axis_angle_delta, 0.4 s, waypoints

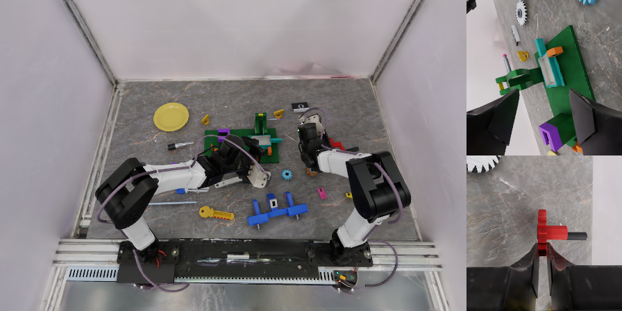R 364 -319 52, 65 -52 -56, -6 -77 64, 10. L 321 -36 109, 45 -71 -54, -52 28 -81, 70. Camera -160 0 962, 48 4 -88, 2 -100 -3

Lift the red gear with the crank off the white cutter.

right position: 0.0 0.0 0.3; rotation: 0.20 -0.87 -0.45 17.1; gripper: 0.0
left position: 0.0 0.0 0.0; rotation: -0.44 0.46 0.77 0.5; gripper: 7.0
